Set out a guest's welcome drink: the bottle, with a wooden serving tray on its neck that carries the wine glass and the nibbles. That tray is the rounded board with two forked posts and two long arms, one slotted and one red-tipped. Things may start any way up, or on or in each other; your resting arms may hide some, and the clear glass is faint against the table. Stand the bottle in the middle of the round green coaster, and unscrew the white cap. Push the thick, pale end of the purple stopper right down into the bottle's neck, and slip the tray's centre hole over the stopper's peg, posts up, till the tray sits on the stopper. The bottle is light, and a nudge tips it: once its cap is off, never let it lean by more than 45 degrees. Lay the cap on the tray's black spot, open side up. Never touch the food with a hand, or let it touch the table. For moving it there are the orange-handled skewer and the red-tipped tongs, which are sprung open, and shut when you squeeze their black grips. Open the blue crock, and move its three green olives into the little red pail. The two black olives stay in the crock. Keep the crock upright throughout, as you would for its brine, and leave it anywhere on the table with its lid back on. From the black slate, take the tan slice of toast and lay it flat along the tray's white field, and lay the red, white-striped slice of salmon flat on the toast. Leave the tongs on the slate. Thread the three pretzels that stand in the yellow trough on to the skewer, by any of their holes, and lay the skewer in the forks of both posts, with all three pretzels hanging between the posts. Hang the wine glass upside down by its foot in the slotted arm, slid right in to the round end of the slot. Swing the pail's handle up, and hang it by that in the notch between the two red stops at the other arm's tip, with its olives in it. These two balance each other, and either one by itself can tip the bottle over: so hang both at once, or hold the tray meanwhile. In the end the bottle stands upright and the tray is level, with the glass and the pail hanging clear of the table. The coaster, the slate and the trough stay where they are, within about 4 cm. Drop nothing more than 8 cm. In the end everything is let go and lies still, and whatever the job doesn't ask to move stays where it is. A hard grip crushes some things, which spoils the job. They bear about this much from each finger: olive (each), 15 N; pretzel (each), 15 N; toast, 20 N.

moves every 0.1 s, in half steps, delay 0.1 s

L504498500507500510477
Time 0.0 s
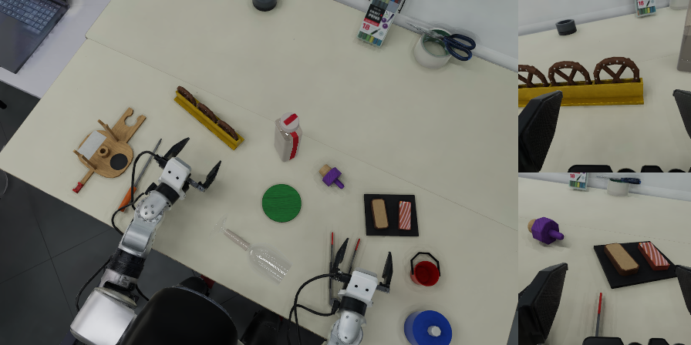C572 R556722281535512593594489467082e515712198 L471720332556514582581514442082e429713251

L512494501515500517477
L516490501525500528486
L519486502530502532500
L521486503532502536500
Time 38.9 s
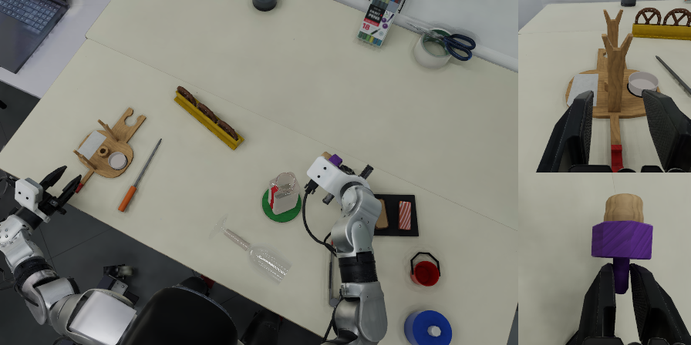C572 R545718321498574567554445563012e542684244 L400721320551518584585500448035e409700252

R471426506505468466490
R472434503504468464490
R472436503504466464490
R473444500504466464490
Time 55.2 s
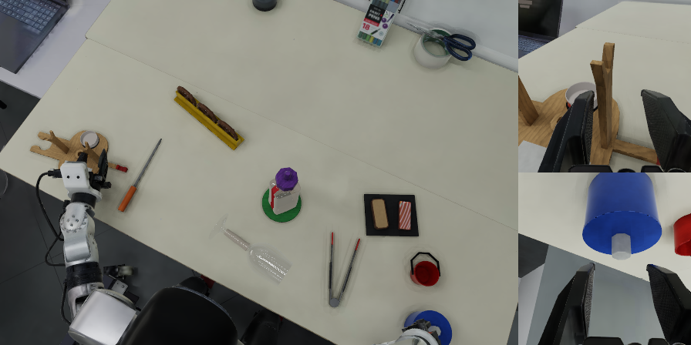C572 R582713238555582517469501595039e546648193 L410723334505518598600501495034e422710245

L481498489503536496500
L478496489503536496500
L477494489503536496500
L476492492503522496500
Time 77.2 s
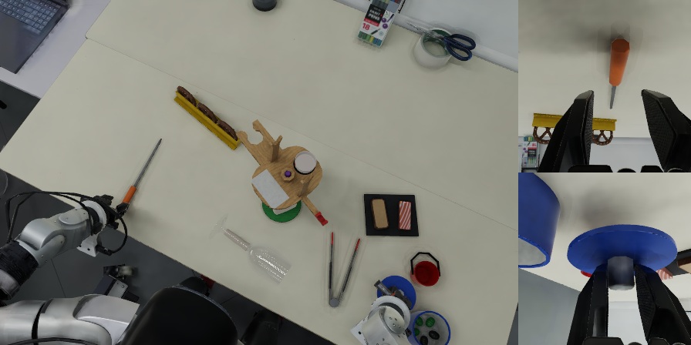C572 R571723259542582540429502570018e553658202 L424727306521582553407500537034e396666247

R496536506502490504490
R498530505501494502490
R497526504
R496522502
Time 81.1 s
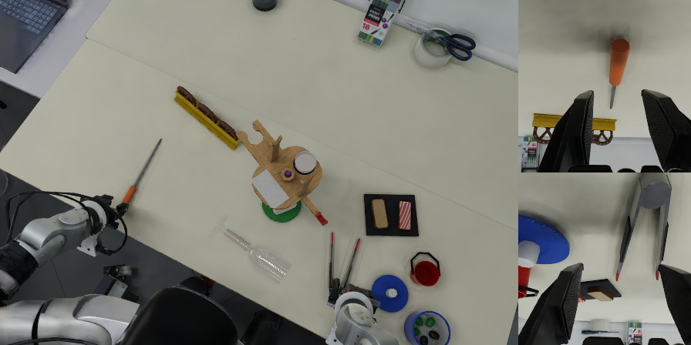C572 R548727262516588545406500534057e554660205 L424727306521582553407500537034e396666247

R481496512500490500500
R482496509500490500500
R480498510499488503500
R481498512499488503500
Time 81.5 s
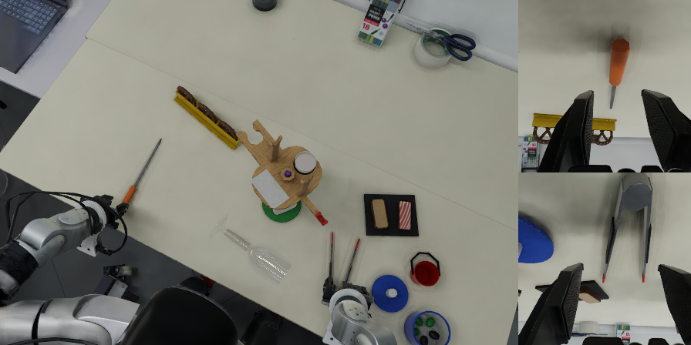C572 R545727264512589545404500527057e555661207 L424727306521582553407500537034e396666247

R487496509501492502500
R493496508
R496494506
R496494506
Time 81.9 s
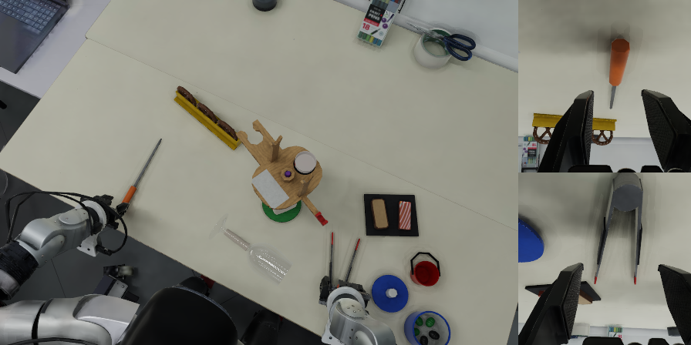C572 R543727264510589544403500523057e555662208 L424727306521582553407500537034e396666247

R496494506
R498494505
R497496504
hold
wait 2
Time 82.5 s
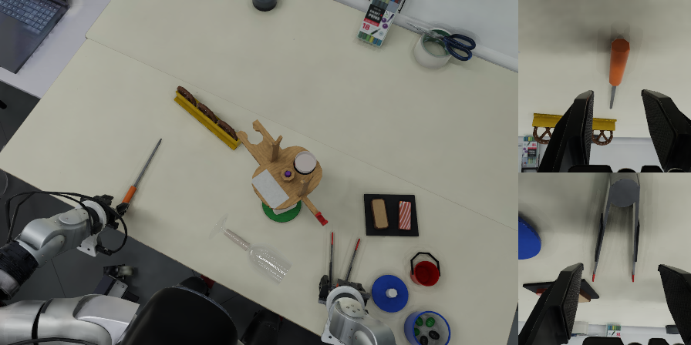C572 R543727265510589545403499523057e555662209 L424727306521582553407500537034e396666247

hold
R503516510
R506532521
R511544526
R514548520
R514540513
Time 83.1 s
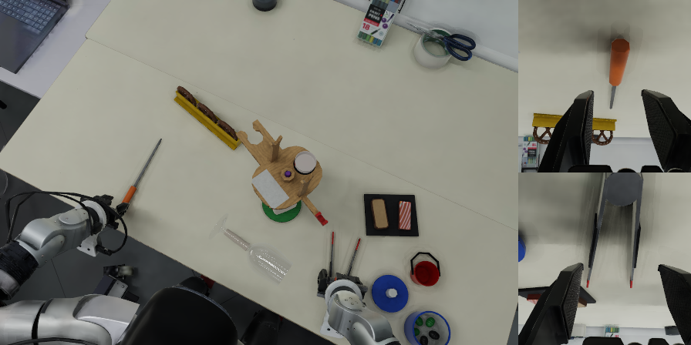C572 R543732269509588546402498522057e556665212 L424727306521582553407500537034e396666247

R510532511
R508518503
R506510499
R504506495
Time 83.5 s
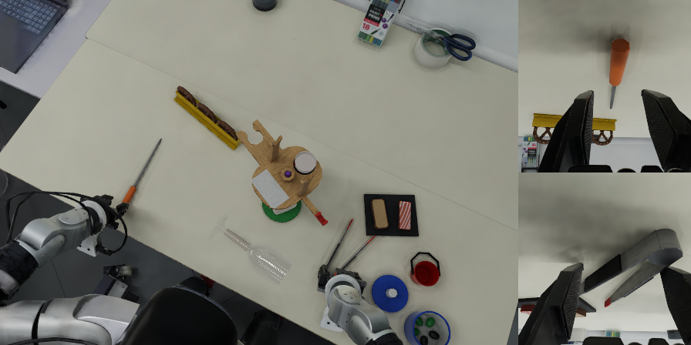C572 R543736271509588546403498522057e556669215 L424727306521582553407500537034e396666247

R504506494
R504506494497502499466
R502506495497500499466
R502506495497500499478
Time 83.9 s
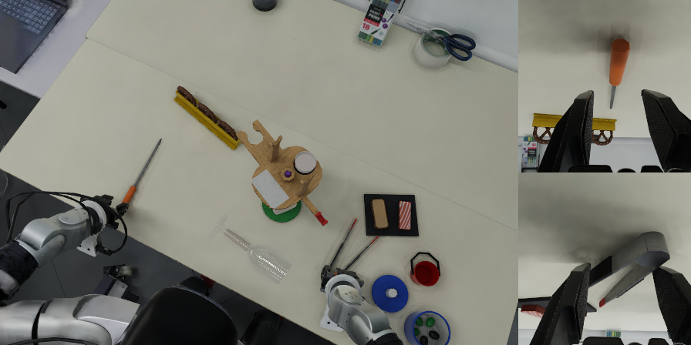C572 R544736271509588546403498523039e556669215 L424727306521582553407500537034e396666247

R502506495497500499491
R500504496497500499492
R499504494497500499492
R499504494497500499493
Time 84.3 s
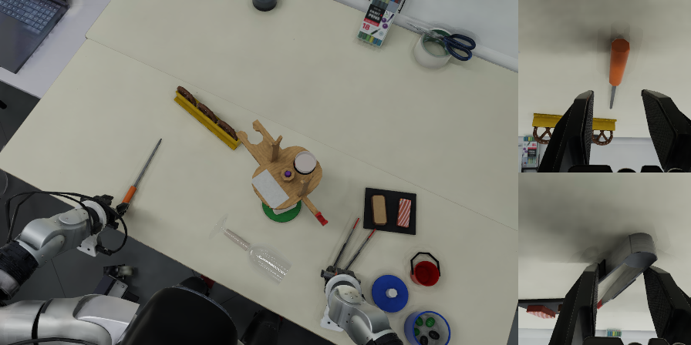C572 R544736271509588547403498523032e556669215 L424727306521582553407500537034e396666247

R500486496
R500466496
R498446496
R493436504
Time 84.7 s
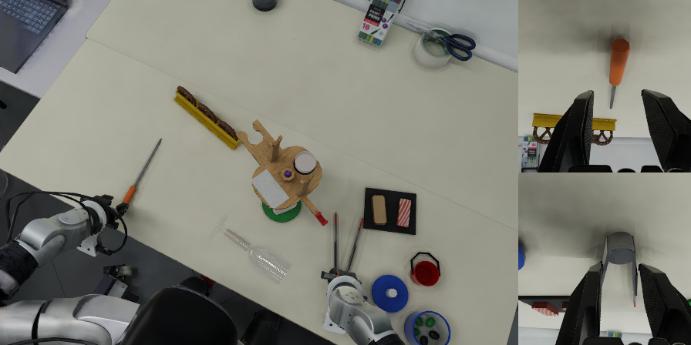C572 R545733270511589544403501523027e556667214 L424727306521582553407500537034e396666247

R492454506
R492476506
R494490505
R497490508
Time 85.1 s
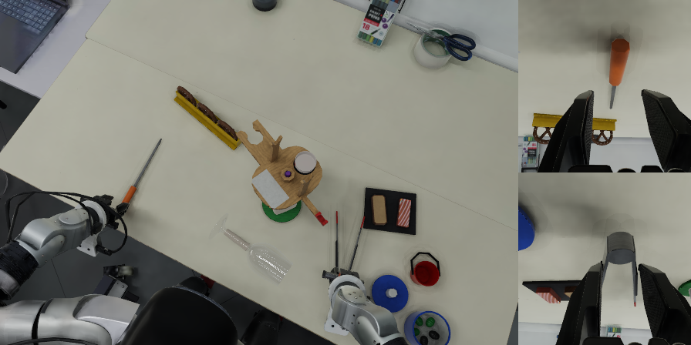C572 R544728269511589544403501522026e556663212 L424727306521582553407500537034e396666247

R497490508
R497490508
R499492507
R500494504
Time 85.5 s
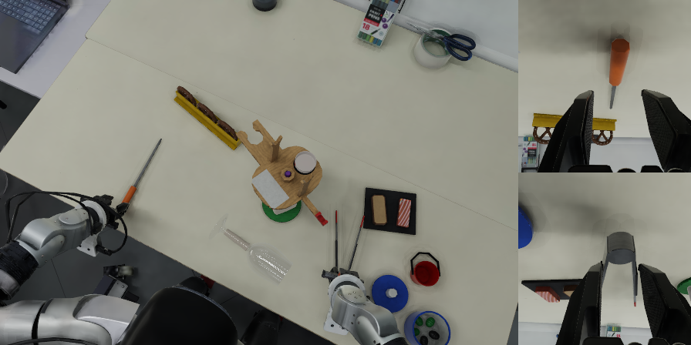C572 R544727270510589544403500522026e556663212 L424727306521582553407500537034e396666247

R500496504
hold
hold
hold
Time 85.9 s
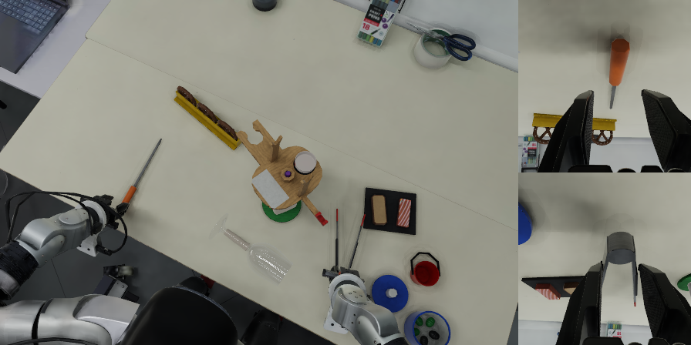C572 R544726270510589545403500523026e556663212 L424727306521582553407500537034e396666247

hold
R496506488
R494512476
R494518467
R496520466
R494516476
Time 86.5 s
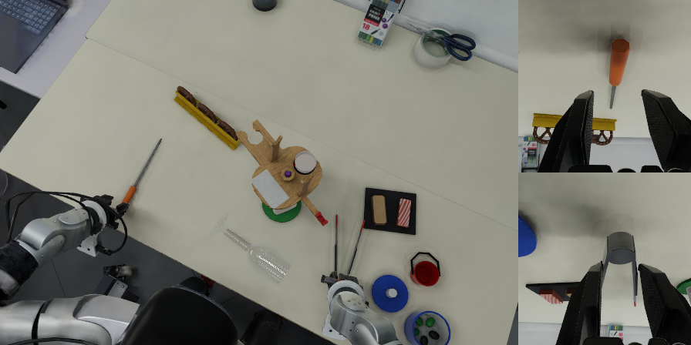C572 R543728267510589545403499524026e556663210 L424727306521582553407500537034e396666247

R496514479500498500500
R497516481
R499516480
R497518486
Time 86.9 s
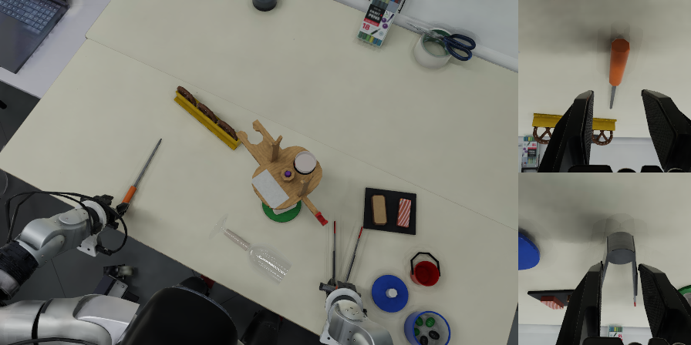C572 R543730264510588546403498524026e555663208 L424727306521582553407500537034e396666247

R500518487
R499516489
R498518492
R498520492
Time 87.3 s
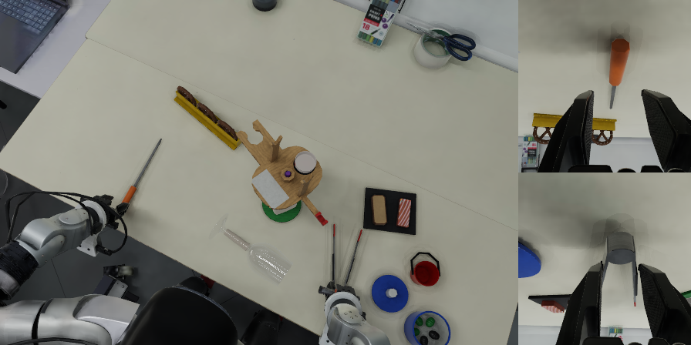C572 R543732263510588546403498524026e555664208 L424727306521582553407500537034e396666247

R500518491
R500512491
R500510491
R498508492
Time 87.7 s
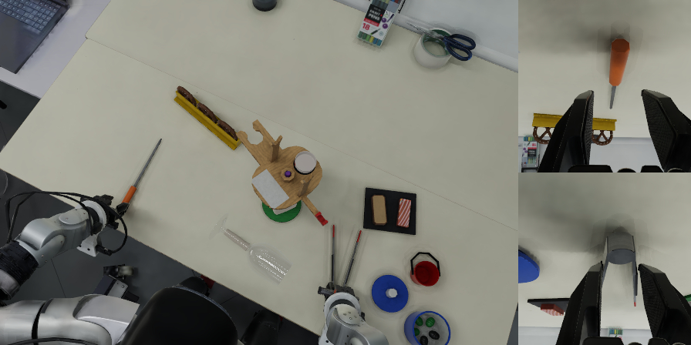C572 R543733263510588546403498524026e555664208 L424727306521582553407500537034e396666247

R498508492
R499508494496498502531
R499508494496498502531
R499506494496498500520
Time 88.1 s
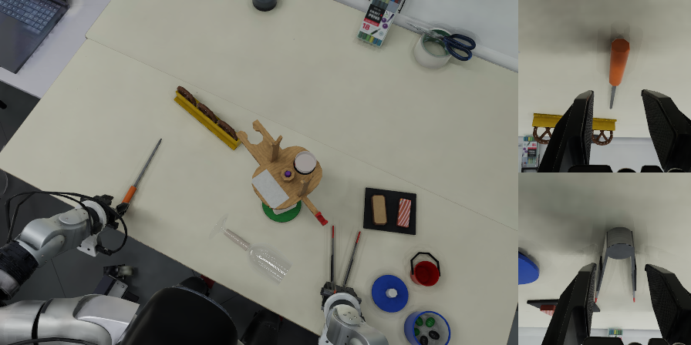C572 R543734262509588546403498524045e555665208 L424727306521582553407500537034e396666247

R497504495
hold
hold
hold
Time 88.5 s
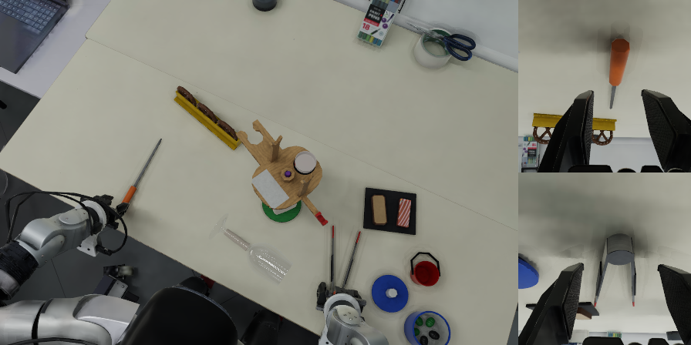C572 R542734262509589545403498523057e556665209 L424727306521582553407500537034e396666247

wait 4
R505502518
R508502534
R515504544502500499500
R519504542
R516504541501502497500
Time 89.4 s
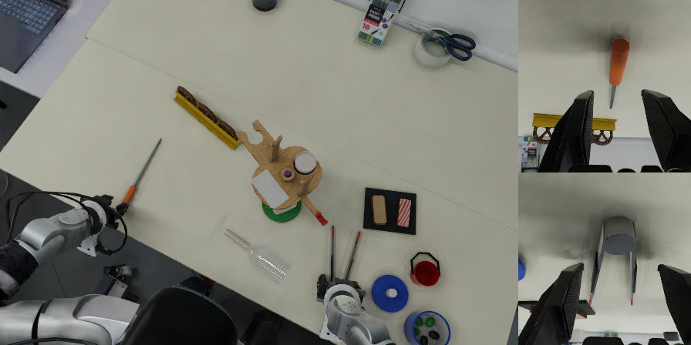C572 R543735266509589545402499521057e556667212 L424727306521582553407500537034e396666247

R515504537
R513504529
R512504523
R507500514
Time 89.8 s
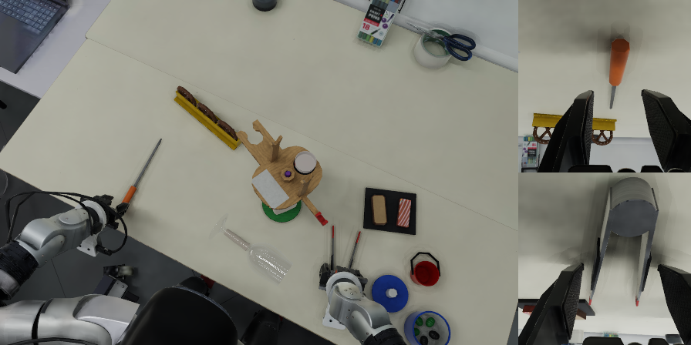C572 R545737272510589545402501520057e556669216 L424727306521582553407500537034e396666247

R505498509
R504498503
R504498503
R502498504501500502467
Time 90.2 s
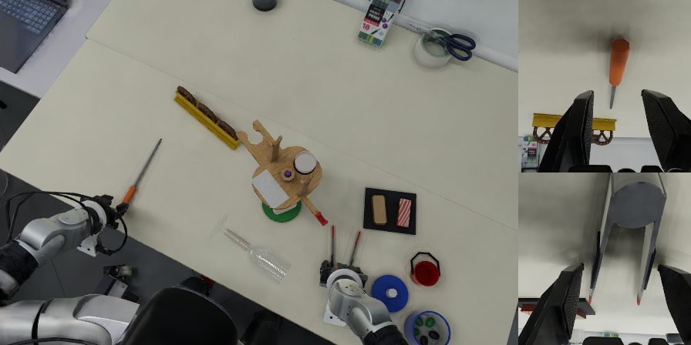C572 R545737274510589545402501520057e556670217 L424727306521582553407500537034e396666247

R504498503501500502467
R503498501500500500479
R503498501500502500495
hold
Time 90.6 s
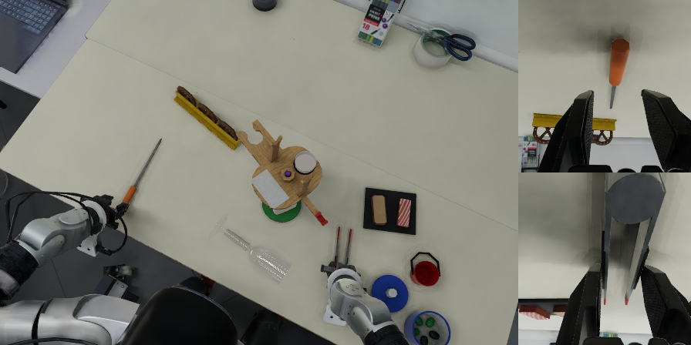C572 R545737274509589546402500520027e556670217 L424727306521582553407500537034e396666247

hold
hold
R501478502
R501460502
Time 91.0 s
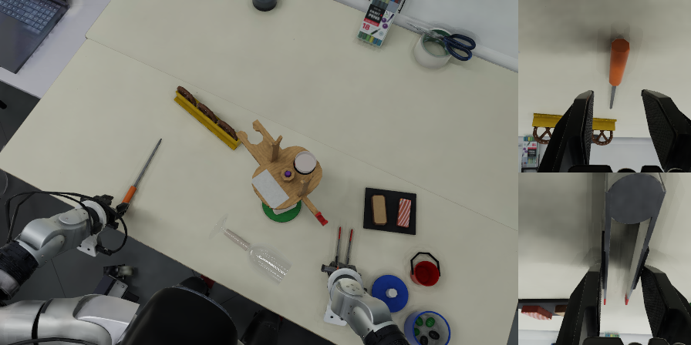C572 R545737274509589545402500521027e556670217 L424727306521582553407500537034e396666247

R496444500
R492444497
R492464497
R493486499
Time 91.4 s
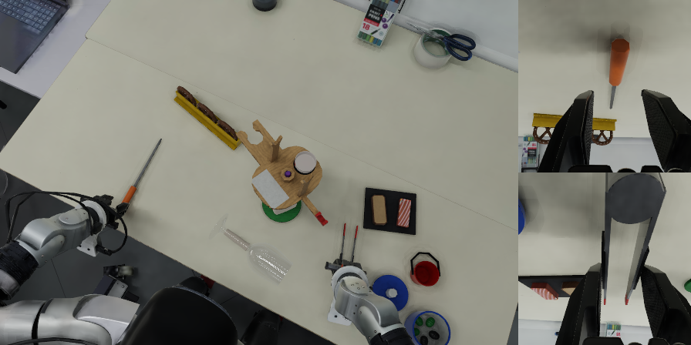C572 R546728274511588546402501521027e556665216 L424727306521582553407500537034e396666247

R493498499
R496498502
R496498502
hold
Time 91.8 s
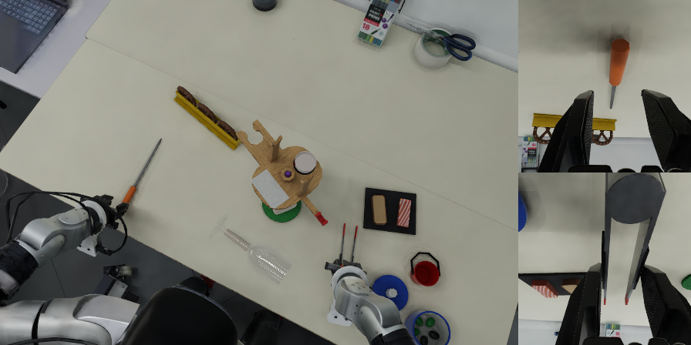C572 R546727274510589545402500521027e556664215 L424727306521582553407500537034e396666247

hold
R504492489499508507500
R511484478500518513500
R520476465500528522500
R523472461502532526500
R524470459501536529500
